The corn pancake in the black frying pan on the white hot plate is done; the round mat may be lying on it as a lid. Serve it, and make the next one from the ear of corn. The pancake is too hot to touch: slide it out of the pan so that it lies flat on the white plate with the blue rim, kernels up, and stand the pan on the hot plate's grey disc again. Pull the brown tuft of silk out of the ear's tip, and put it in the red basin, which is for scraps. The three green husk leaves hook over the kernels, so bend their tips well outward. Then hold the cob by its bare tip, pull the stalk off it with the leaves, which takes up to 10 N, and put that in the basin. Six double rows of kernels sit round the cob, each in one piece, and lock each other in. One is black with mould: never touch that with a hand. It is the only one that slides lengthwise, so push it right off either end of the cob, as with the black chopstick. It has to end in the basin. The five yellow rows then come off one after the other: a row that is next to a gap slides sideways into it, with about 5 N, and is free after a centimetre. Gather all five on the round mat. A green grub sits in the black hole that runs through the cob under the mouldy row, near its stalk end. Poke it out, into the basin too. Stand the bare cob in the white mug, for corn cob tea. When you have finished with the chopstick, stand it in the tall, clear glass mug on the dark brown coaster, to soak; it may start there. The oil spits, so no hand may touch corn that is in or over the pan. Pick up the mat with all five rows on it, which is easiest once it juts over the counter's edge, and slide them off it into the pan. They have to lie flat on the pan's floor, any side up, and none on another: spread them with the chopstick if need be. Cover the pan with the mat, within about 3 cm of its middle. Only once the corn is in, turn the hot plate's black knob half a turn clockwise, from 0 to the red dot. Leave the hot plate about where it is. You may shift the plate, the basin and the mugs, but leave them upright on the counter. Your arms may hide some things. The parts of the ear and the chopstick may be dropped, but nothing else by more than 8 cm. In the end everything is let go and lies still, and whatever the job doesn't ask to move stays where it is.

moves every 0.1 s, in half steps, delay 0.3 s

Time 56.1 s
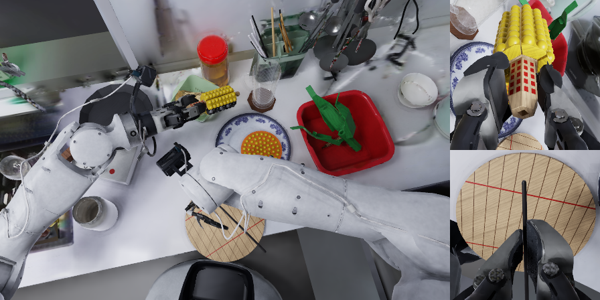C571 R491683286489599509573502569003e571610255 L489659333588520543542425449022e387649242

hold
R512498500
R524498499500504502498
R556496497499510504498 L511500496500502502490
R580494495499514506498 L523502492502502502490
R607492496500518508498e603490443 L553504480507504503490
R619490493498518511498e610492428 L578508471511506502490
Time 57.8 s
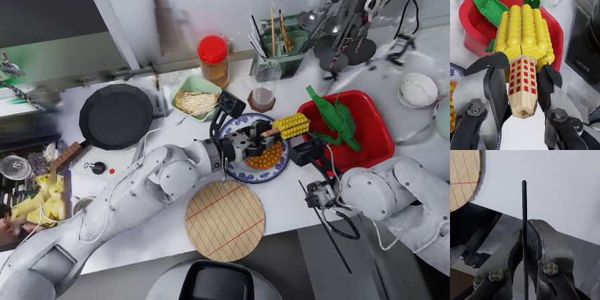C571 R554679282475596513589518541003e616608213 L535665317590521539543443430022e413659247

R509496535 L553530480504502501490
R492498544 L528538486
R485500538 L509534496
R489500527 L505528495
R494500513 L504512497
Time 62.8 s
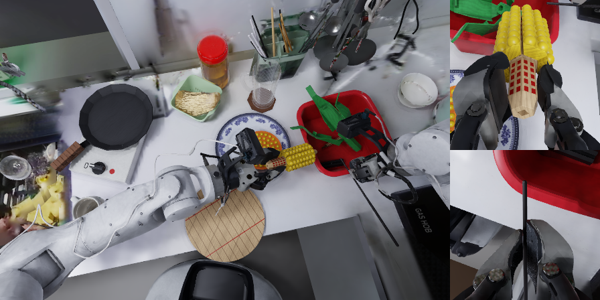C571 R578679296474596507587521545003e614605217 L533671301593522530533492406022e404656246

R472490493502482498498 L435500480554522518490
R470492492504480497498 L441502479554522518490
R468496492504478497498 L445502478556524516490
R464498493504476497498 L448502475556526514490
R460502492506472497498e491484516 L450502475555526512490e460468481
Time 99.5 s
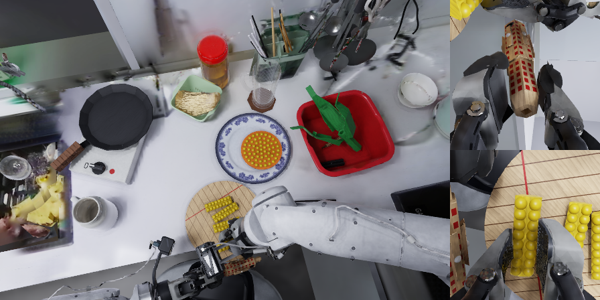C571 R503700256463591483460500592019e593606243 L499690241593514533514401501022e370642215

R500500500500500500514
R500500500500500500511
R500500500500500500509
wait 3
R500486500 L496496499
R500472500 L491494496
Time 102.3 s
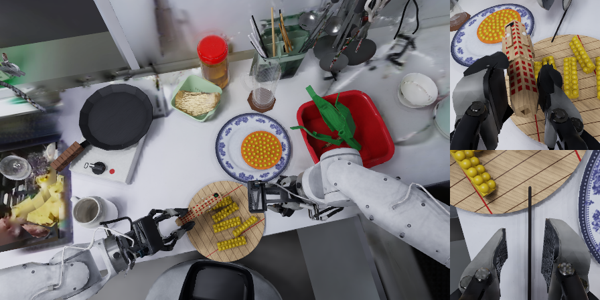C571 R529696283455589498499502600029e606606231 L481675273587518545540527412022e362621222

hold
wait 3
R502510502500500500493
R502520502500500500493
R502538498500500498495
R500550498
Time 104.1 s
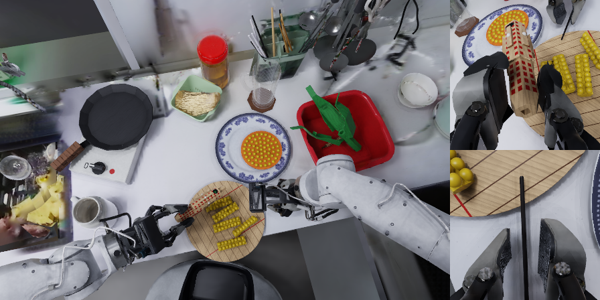C571 R531708284456590499502502600022e604612233 L481675275587518546539533414022e362621223

R500500498500500500489
hold
hold
hold
hold
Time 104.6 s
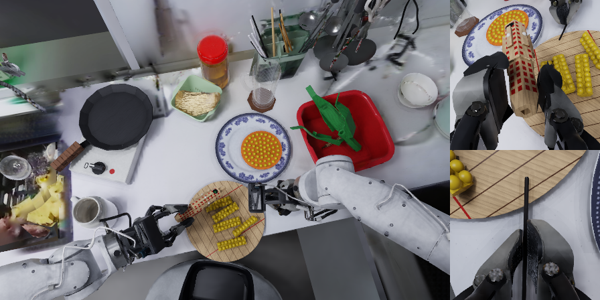C571 R531708284456590499502501600003e604612233 L481675275587518546539533414022e362621223

hold
R500486500
R500474500
R498440500 L509498504507502503490
R498414500 L518498509511504504490
R501400506502502500498 L541492521524508510490
R507400505500504500498 L559492529535510514490
R526412507499514496498 L579484538546512518490
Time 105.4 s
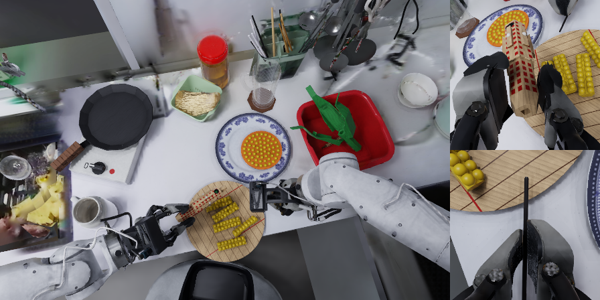C571 R531701284456590499503503600003e606608231 L482675275587518546537536415022e363623223

R541426510497522494498 L590486544551516521490
R563448510494536491498e525486459 L595480549553516520490
R580462511491546487498e526494454 L593482551555516522490
R591474509489552488498 L597484546555516522490e575560551
R598478512489556486498 L597484548555516522490e580550554
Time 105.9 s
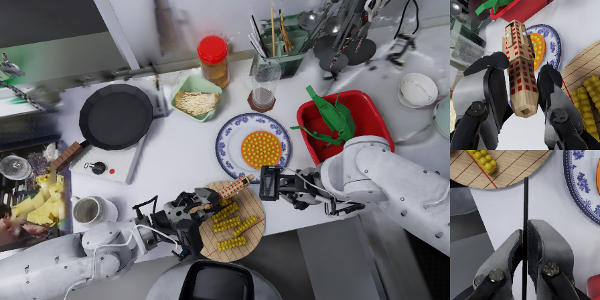C571 R538681285459591502517506598003e610598224 L500673283589517542519570432022e372638230

R604484512487560484498 L595484549555514522490
R605484514487560486498 L593484551556516524490
R604484512487558486498e510506478 L594490545549516521490
R604486512487558486498e507506484 L592492543547514519490
R586488514490550490498 L588506532536510516490
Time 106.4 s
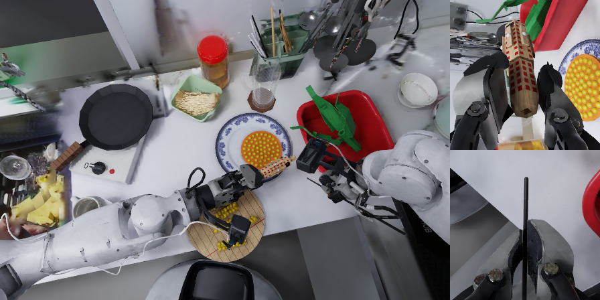C571 R562675287474596507563511577003e614597215 L524670294592516537493596474022e391651243

R572490515492542489498 L585512528527508513490
R545496520495530493498 L581526519516506507490
R523502526495518495498 L576532516509504504490
R501510535497508496498 L567538509
R487516539 L561534509
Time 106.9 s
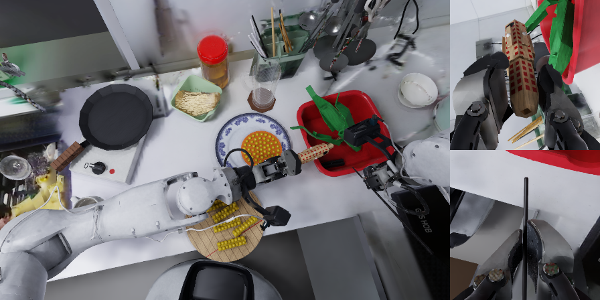C571 R585673290488599506591508541003e615597213 L546671303593518533478597508022e412651257

R486512531e480486534 L542524506
R490508520e484482523 L525516505
R498502511 L511506504
R499500504 L504502501e505506493
hold
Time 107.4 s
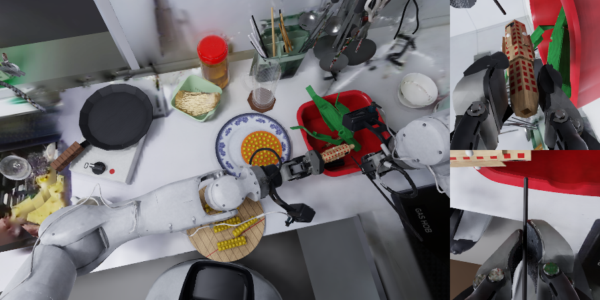C571 R585675297490599505593508535003e612595220 L561678305593519533477597511022e427653258

R498498502
R498498502
hold
hold
hold
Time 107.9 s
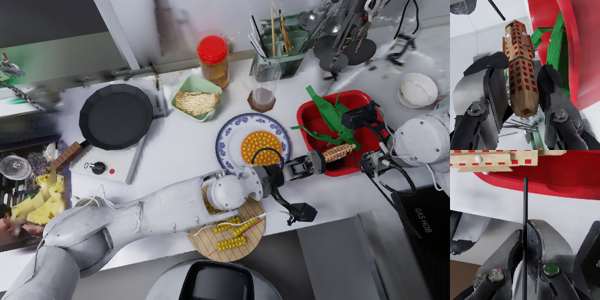C571 R585675298491599505593507535003e611594222 L562679305593519533477597511022e429654258

R499502504498498502498
R499504504
R499504504
R498502502498498500498
R497502505e490488512
R497504507e488486512
R498504511
R496506513
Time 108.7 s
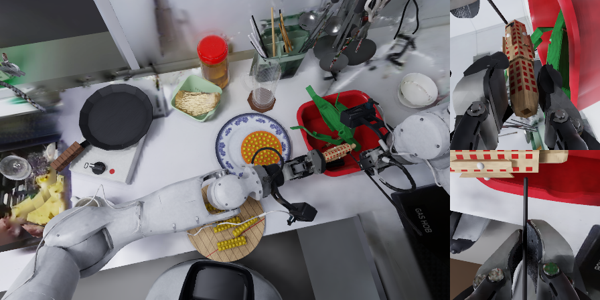C571 R584676299489599504593509536003e610594223 L562679305593519533477597511022e429654258

R493508516
R491508518
R491508518
R493508516
R495504507
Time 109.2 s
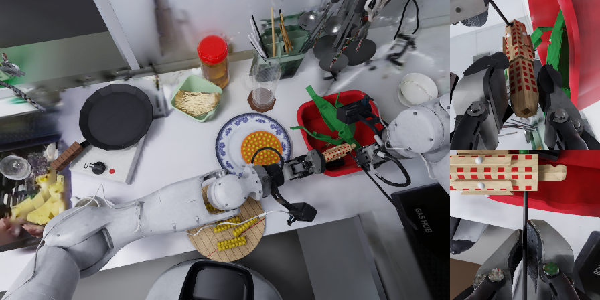C571 R583677303489599504593508537003e607592227 L562679305593519533476597511022e429654258

Re495490505
Re496490503
hold
hold
hold
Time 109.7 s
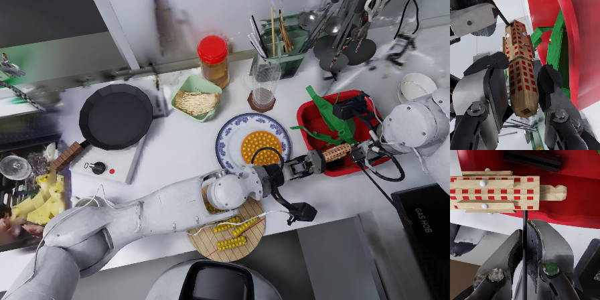C571 R582678305489599504593509536003e605592229 L562679305593519533476597511022e429654258

hold
R504496489
R510492478
R519488464
R522486455
R511482471504502499498
R500482490506502499498
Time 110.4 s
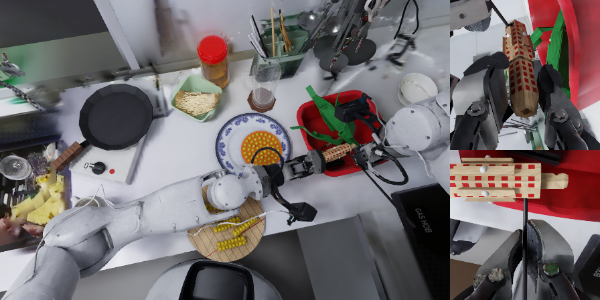C571 R583677302489599504592509537003e607591227 L562679305593519533476597511022e429654258

R478468521516500501498 L489494496
R464456544527500501498 L478486492
R444438566539498501498 L448470486
R433430574543498502498 L427456480
R428424579545498501498 L403450474498500502490
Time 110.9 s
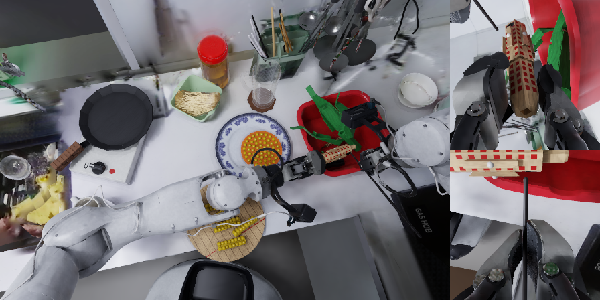C571 R582671300489599512593506537003e610589220 L561678304593519532476597511022e426653257

R428424579547498501498 L390448470497500507490
R424426580547498501498 L379456475496502513490
R423430578545498501498 L377462475495504515490
R420438581547498501498e484514534 L374468480494506520490
R420446583549498501498e480526543 L374470480492506522490
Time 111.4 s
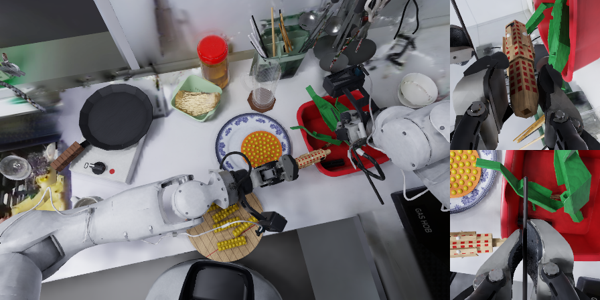C571 R565653321488586550593492536003e609586221 L539669298592524532472596509022e405649255

R414458582547498503498 L373468484494504522490
R414464584549498503498 L375468484496504521490
R413472588551498502498 L373472484494504524490
R413478588551500502498 L373472484494504524490e426408435
R413482588549500501498 L373470484494504524490e437404427
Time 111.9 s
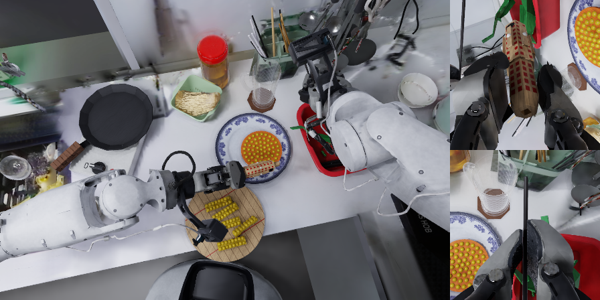C571 R545637343487555582593477530003e603590231 L507662292587542524456590503022e378631247

R413482588549500501498e420584569 L372474482494504524490
R424484582547500501498e418588559 L371476486494504524490
R433494574540500505498 L371476486494504524490
R449496561531502502498 L369480489493504526490
R459494549525502501498 L368484491493504526490
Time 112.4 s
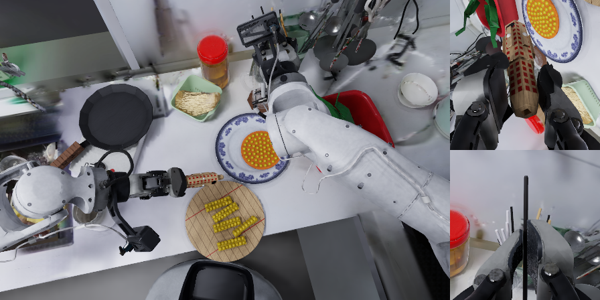C571 R524627366486510598592466517003e586602247 L476656286578560516439579500022e362607231

R474496532516500501498 L366488493495502525490
R486500521511500502498 L366492491493502528490e514420446
R498500511 L366494491492504530490e519426460
L364500490490504531490
L374502490491502526490
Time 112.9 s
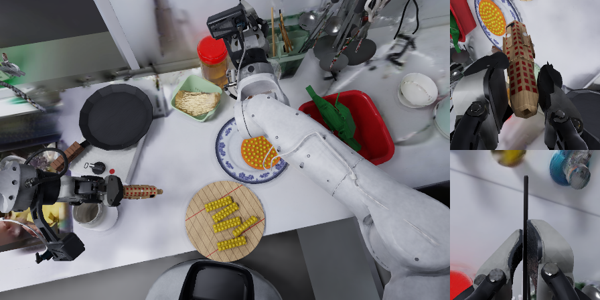C571 R512625378485486598593465509003e569615255 L444652281564577506423564499022e360586213

L382500492492502524490
L405500492494502520490
L422500495495502517490e516464497
L448502494496500511490e515466501
L463500497498500509490
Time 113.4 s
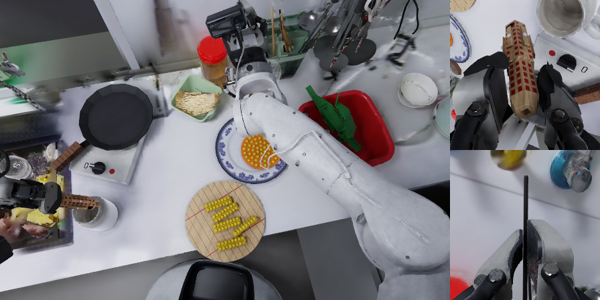C571 R512625379485485598593465508003e567616255 L413652278545589496411545499022e363574207

L484500499
L492498502
L496498501
L496498501
hold
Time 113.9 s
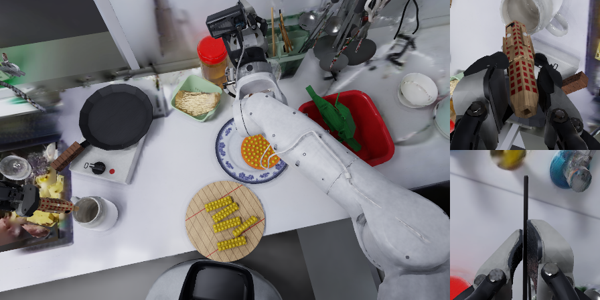C571 R512625379485484598593465508003e567616255 L404653277538592494408538499022e365569206

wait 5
R504512497 L506512499499500504490
R509522494502502502498 L514524497499498506490
R517542491503502504498 L530542496500500510490
R520554486503502506498 L536552495499502515490
R526562487503504507498 L542556494499504515490
R524562487503504507498 L538556495499502515490e494518542
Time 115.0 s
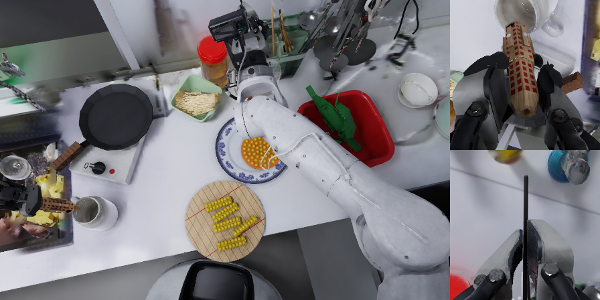C571 R513628378486483598594466507003e568618255 L404655277534594495406534497022e365569208

R522564488503504507498 L533556494499502515490e494522544
R522562488503504507498 L529556492497502515490
R520560488503502506498 L529556492498502513490
R514558489503502506498e486552482 L527554495498502513490
R513556491503502507498e480550481 L523542493498502509490
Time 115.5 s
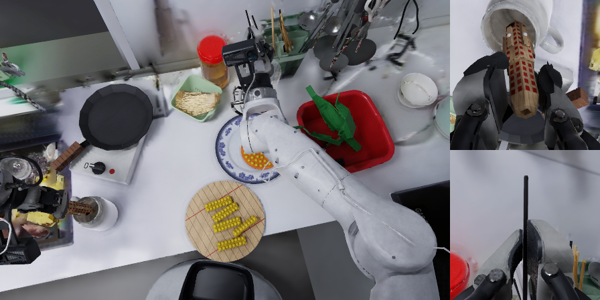C571 R519641375490478597596471503003e568629252 L411669277519598495402519497022e364575216

R512558489502502510498 L521530494499502504490
R509542492501502506498 L511514496e500514512
R505530495 L509504494e501496506
R500512498 L504502497
R498504500 L504502497
